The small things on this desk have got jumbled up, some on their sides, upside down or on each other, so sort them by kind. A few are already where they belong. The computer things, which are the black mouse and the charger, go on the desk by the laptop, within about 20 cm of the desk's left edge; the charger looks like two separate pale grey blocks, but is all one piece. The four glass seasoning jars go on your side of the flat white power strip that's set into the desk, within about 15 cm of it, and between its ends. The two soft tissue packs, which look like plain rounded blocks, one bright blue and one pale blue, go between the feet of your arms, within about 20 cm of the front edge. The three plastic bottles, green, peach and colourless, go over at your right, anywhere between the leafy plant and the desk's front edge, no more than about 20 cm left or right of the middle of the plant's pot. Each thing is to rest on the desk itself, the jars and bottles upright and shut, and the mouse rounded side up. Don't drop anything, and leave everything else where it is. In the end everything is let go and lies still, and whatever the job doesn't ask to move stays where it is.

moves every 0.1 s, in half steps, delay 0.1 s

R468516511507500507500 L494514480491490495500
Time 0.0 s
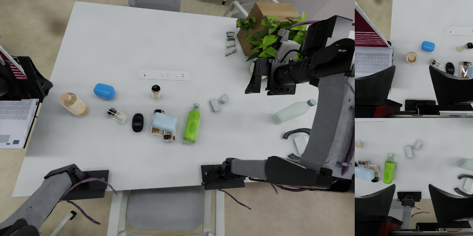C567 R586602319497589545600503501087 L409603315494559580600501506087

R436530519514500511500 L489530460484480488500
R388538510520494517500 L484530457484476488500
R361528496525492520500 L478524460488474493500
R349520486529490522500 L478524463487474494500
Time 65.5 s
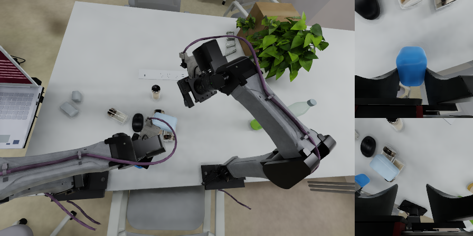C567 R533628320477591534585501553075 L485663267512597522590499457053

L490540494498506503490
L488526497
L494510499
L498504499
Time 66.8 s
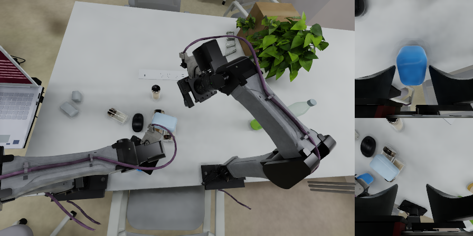C567 R533628320477591534585501553075 L484670265511597521588500453086

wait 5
L503464499
L506430499
L512404500
L526394507503500488500
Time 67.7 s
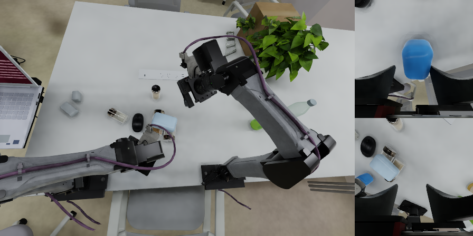C567 R533628320477591534585501553075 L481666264505598519588505453086

L510388518498486487500
L497384531494472487500
L491402572489446479500
L490426604485428474500
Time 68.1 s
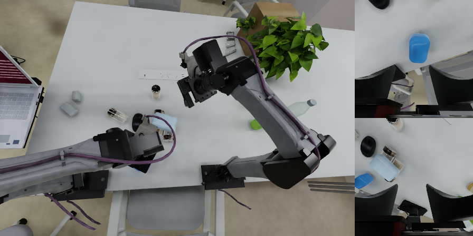C567 R533628320477591534585501553075 L479650267505598517591502460086

L472462617479420477500
L459484611474420484500
L451508606470422488500
L450518608469420490500
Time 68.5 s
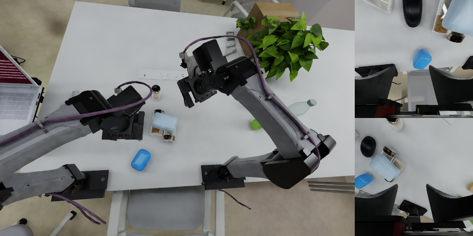C567 R533628320477591534585501553075 L471644286507599511600492504086

L450516615472420488500
L451514625476418485500
L442516605471422489500
L434520584462426493500
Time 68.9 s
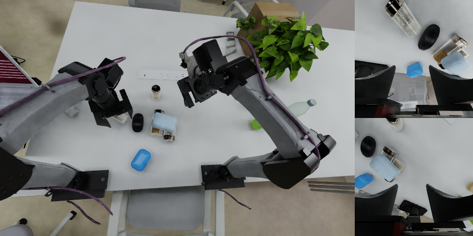C567 R533628320477591534585501553075 L460649305509600499587493548086

L454540559471446494500
L478560550485466493500
L498542529494482494500
L502526508493490496500
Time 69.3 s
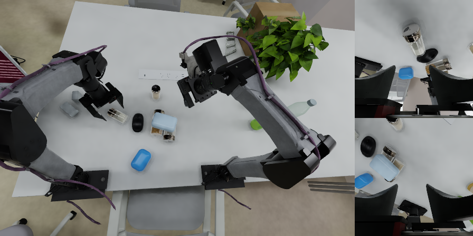C567 R533628320477591534585501553075 L452656315513599489571499570086

L500514500494492499500
L499510502496494500500
L499510502496494500500
L499510502496494500500
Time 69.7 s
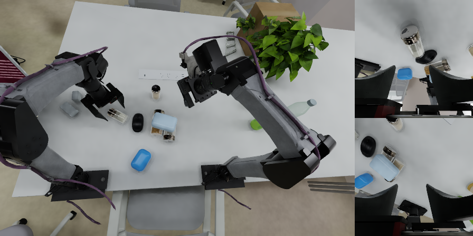C567 R533628320477591534585501553075 L452657315514598488570499571086

L499510502496494500500
L500508500
L500504500
hold
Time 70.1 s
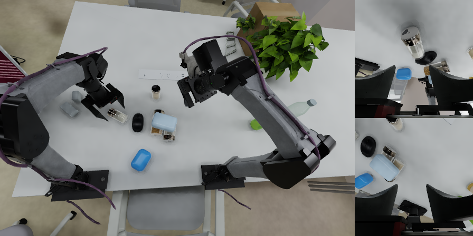C567 R533628320477591534585501553075 L452658315514598487568500573086

hold
hold
L504510509500480500492
L506522518501458498492
L506526518501450498495
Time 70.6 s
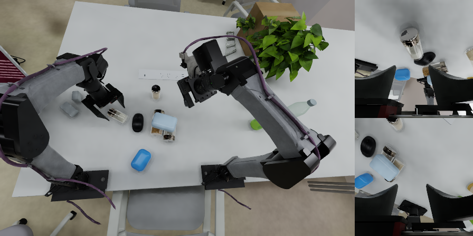C567 R533628320477591534585501553075 L452659317515598489565499576082

L503522514501452498500
L505538508500466500500
L503554502498480499500
L500554496496490500500
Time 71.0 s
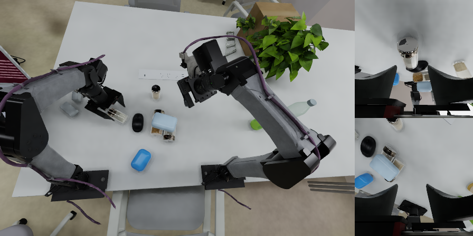C567 R533628320477591534585501553075 L453668320517598494546497589079

L499552490493496500500
L498532492494498501500
L500518496
L501506498
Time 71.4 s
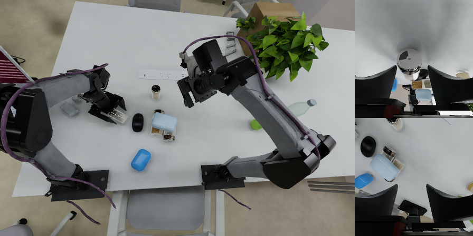C567 R533628320477591534585501553075 L453675318517598491545500590079

hold
hold
hold
hold
L500500500500500500460
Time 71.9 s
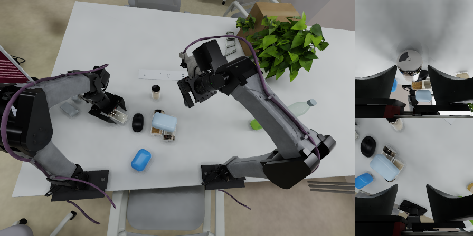C567 R533628320477591534585501553075 L453675318517598491544500590079

L500500500500500500460
L500500500500500500463
L500500500500500500481
L500500500500500500482
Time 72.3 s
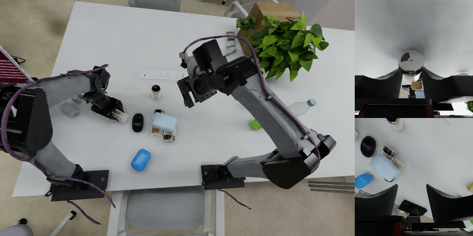C567 R533628320477591534585501553075 L453675318517598491544500590044

L500500500500500500482
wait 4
L502468513504500500490
L504436528510500499490
L500410535518512502490
L498390546529522502490
L494400567550540507490
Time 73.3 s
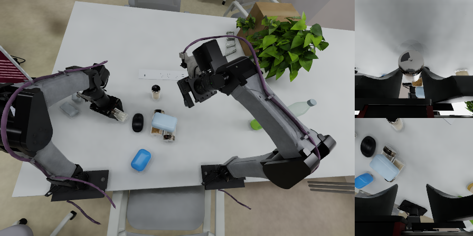C567 R533628320477591534585501553075 L453670318517598489545502589044

L494412590567552509490
L497402618581560513490
L501384632588562517490
L504402611583562518490
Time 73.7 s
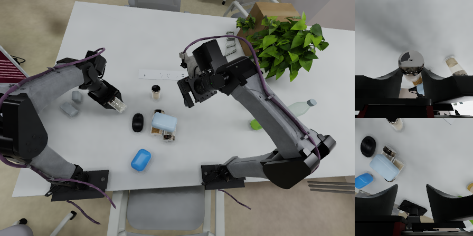C567 R533628320477591534585501553075 L452662331515598513563480575044

L504430580573562522490
L510450563567560525490
L517466553563560527490
L525452555567558525490
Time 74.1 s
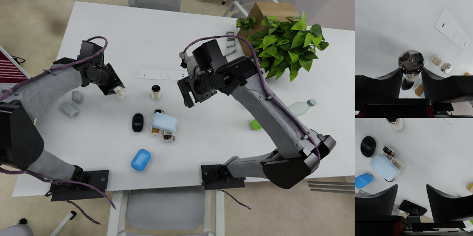C567 R533628320477591534585501553075 L454656348518587547582461542044

L530434554572558524490
L539434550572558524490
L549444547570558524490
L560450540568560523490
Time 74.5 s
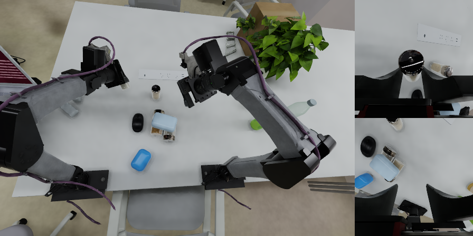C567 R533628320477591534585501553075 L458653359525567570592461504044

L566454534568560523490
L575460535568560523490
L582474532567558525490
L587504519561558523490
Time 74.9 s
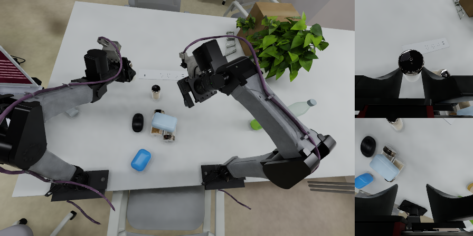C567 R533628320477591534585501553075 L467646368541539582591475466044

L590526506555556525490
L583540502542548519490
L575540504532542513490
L551542501518530509490
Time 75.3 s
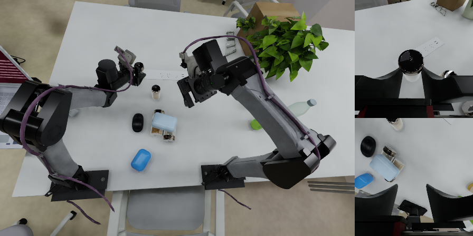C567 R533628320477591534585501553075 L480655371560521577579495439044

L533540499507520507490
L524508503509512505490
L521478508513508501490
L520460510516508501490
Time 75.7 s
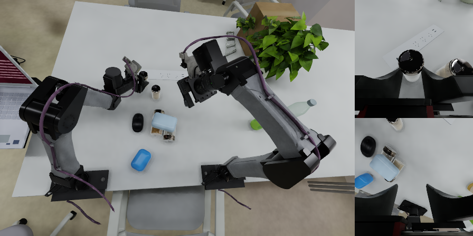C567 R533628320477591534585501553075 L482665369564526573576495435044

L520460510514506500490
L520462510514506500490
L518462509513506498490
L517464511513506498490
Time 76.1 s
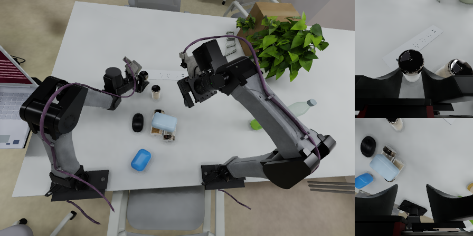C567 R533628320477591534585501553075 L482664369565525572575497434044

L511468512510504499490
L505472510508502498490
L503482507
L501488503
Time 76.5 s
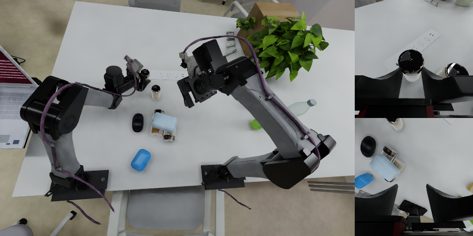C567 R533628320477591534585501553075 L484662370566522572574499432044

L501490503
L499490502
L499492502
L499492502
L499492502
L499492502
L500494500
L500494500
L500494500
L500494500
L500494500
L500494500
L500496500
hold
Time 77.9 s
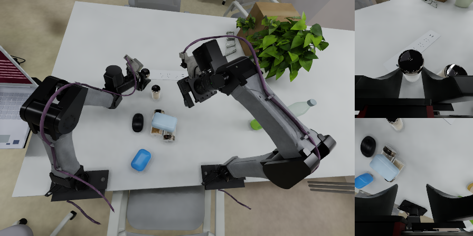C567 R533628320477591534585501553075 L484661370566521572573499432044

hold
hold
L501512503503500499490
L503524507506498499490
L501548503500498500490
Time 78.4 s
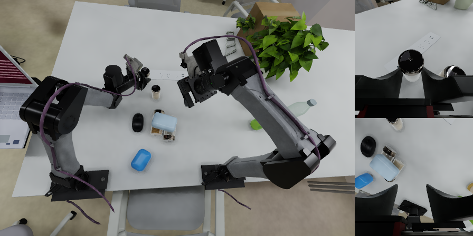C567 R533628320477591534585501553075 L484658371567517573573501432044

L499582497490500505490
L497600493481498507490
L496596491481498507490
L497574493485498505490
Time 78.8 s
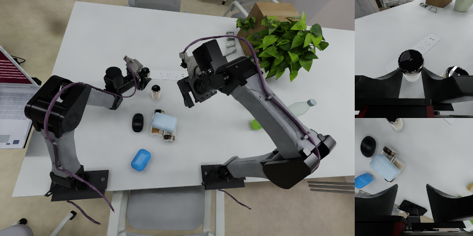C567 R533628320477591534585501553075 L485660372567516573573502432044

L497564493488498504490
L497560493488498504490
L497560493488498504490
L497560493488498504490
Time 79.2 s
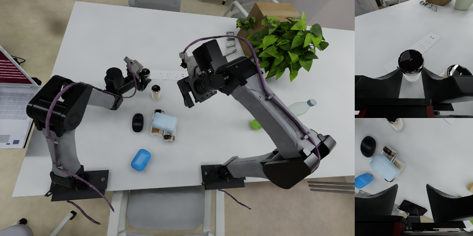C567 R533628320477591534585501553075 L485662372567516573573502432044

L497560493488498504490
L497552493491498504490
L498530496493498503490
L498512499
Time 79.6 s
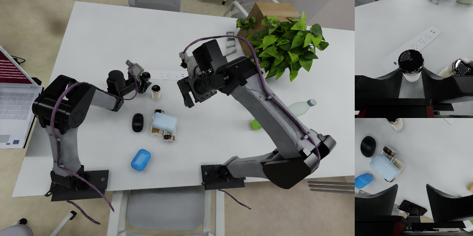C567 R533628320477591534585501553075 L485668371567520572573500432044

L497510498
L497510498
L497510498
L498510499
L498508499
L498508499
L497508498
L497508498
L497508498
L498508499
L497508498
L497508498
L498506496
L499506497
L497506498500500500536
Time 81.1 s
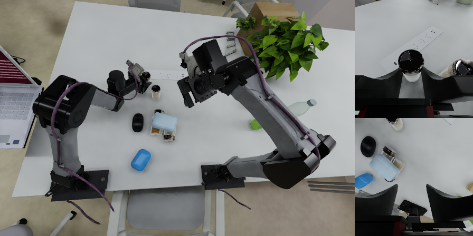C567 R533628320477591534585501553075 L485668371566520572574500432044

L498506499500500500536
L499504497500500500526
L500494500
L500490500
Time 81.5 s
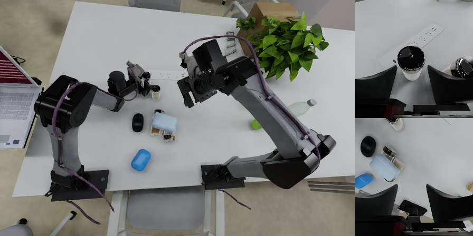C567 R533628320477591534585501553075 L485670371566522572574499433079

L501490498
L501490498
L501492498
L500490500
L502490501
L501490503
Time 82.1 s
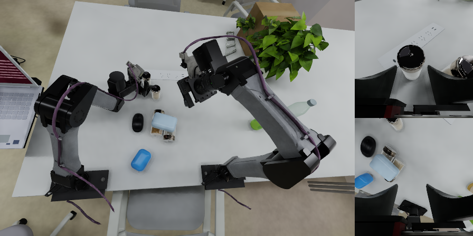C567 R533628320477591534585501553075 L484670370566522572574499433079

L499490502
L499492502
L502492501
L502492501
L500492500
L499494502
L500494500
L502494501
L502494501
L500494500
L499494502
L500494500
L502496501
hold
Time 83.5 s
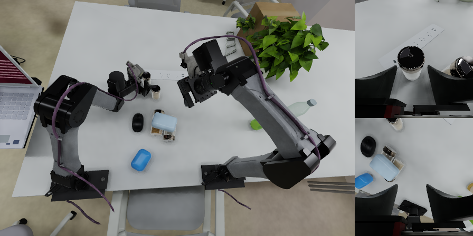C567 R533628320477591534585501553075 L484669370566521572574500433079

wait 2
L484500481496500502500
L466500460493500503500
L456496438488502504500
L450492429482504506500
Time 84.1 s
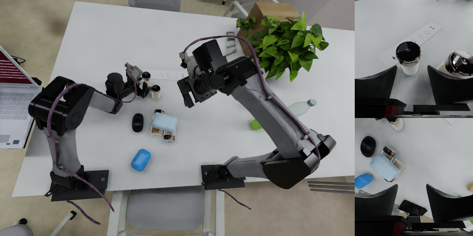C567 R533628320477591534585501553075 L482669366565523572574499433079

L447486418468498502500
L446478412458494495500
L473454437455490493500
L499434464456486492500
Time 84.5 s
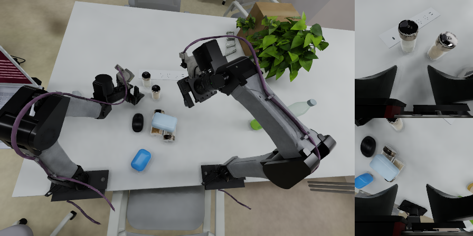C567 R533628320477591534585501553075 L473666351562540567576488437079

L513442471454482495500
L515446476454478498500
L514454466452476501500
L510460464450474504500
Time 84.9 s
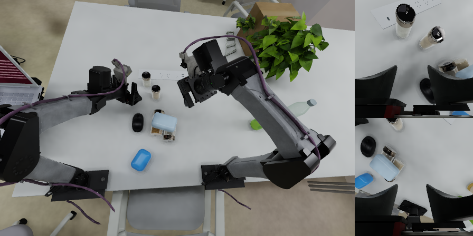C567 R533628320477591534585501553075 L472661341556562555582470450079

L508466465448470512500
L509474463446468518500
L509474463448466524500
L508478460447464528500
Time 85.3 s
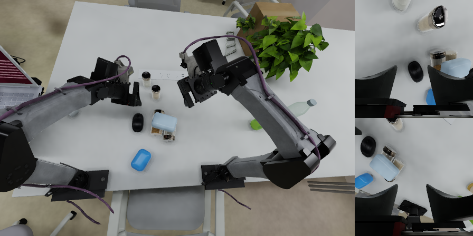C567 R533628320477591534585501553075 L472656329543583535590465473079

L507488458446462537500
L507496455447462545500
L519512477460468546500
L532524498474476543500
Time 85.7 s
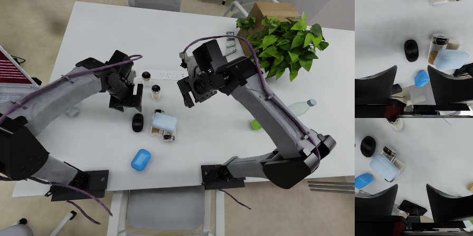C567 R533628320477591534585501553075 L472651317520597510598480495079

L525556501481484535500
L510578492483490527500
L499564494487492520500
L494544494491494515500
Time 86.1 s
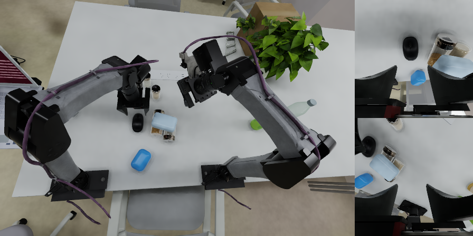C567 R533628320477591534585501553075 L476656315505600500600495502079

L495534497493496512500
L496530495492496509500
L496530495492498509500
L496530495492498509500
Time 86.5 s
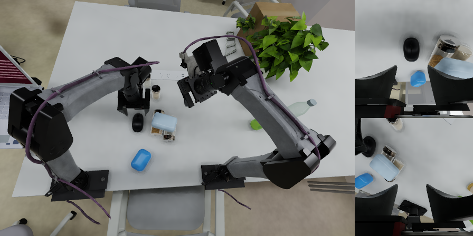C567 R533628320477591534585501553075 L476658315503600500600497503079

L498526496493498507500
L499514497
L499504497
hold
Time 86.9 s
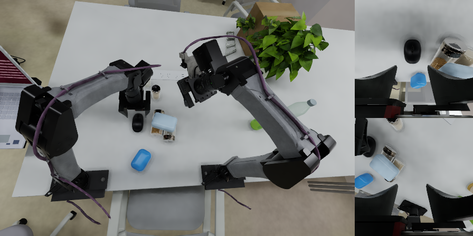C567 R533628320477591534585501553075 L476661315500600497600500504079

hold
hold
L502526504501504498508
L503554507504506498508
L498568499500506500505
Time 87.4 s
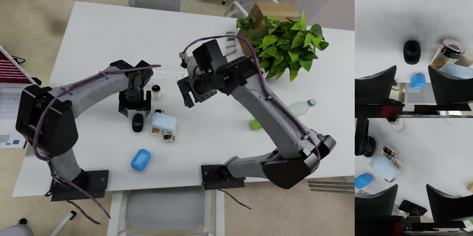C567 R533628320477591534585501553075 L476663316501600499600499505084

L493566489493504503500
L492554490495504504500
L495544492
L495530492
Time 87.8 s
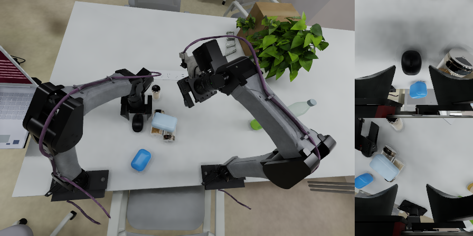C567 R533628320477591534585501553075 L476673316500600498600500504086

L495522492
L496512495
L497510498
L497508498
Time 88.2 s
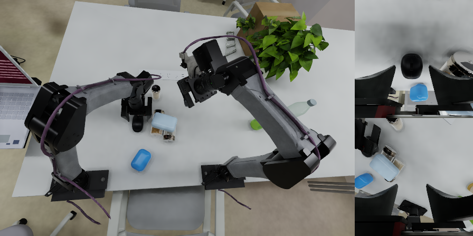C567 R533628320477591534585501553075 L476675315500600498600500504086

L497508498
L497506498
L497506498
L497506498
L498504499
hold
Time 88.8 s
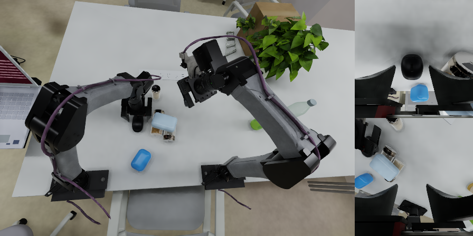C567 R533628320477591534585501553075 L475676315499600497600501503086

hold
L500500500498500499460
L500500500498500499460
L500500500498500499468
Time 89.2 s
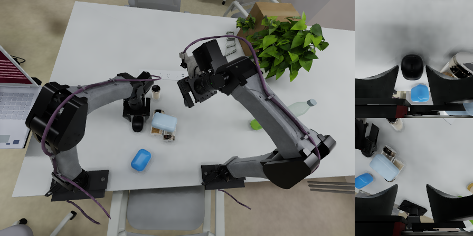C567 R533628320477591534585501553075 L475676315499600497600501502062

L500500500498500499483
L500500500498500499483
L500500500498500499483
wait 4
L508468510504502498490
L514436518508504495490
